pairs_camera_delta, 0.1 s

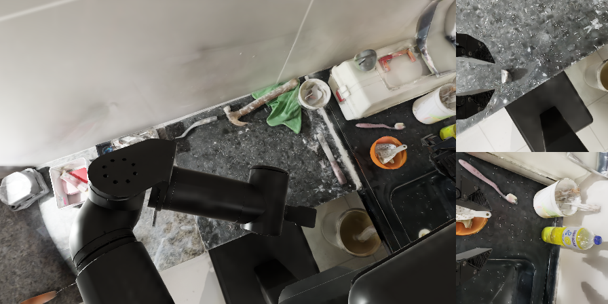R 640 -3 776, 44 -7 90, 50 85 -18, 60. L 98 184 798, 6 24 97, -20 95 -22, 41. Camera 894, 2 -22 -97

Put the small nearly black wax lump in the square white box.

R: position x=+0 y=+0 z=+0 grip=+1 | L: position x=+3 y=+1 z=+5 rotation rx=-0.1 ry=-0.1 rz=-0.5 grip=+1
